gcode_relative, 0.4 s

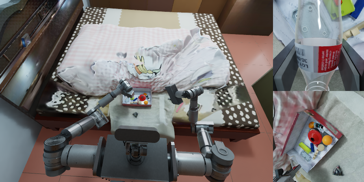R 542 -226 272, 51 26 -82, -66 -49 -57, 80. L 598 117 106, 17 -5 -98, -41 -91 -2, 28. Camera -112 5 1263, 56 2 -83, 6 -100 2

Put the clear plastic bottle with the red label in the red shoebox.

T2 G91 G1 X17.7 Y5.7 Z-42.5 A-1.6 B0.4 C12.0 S17.3
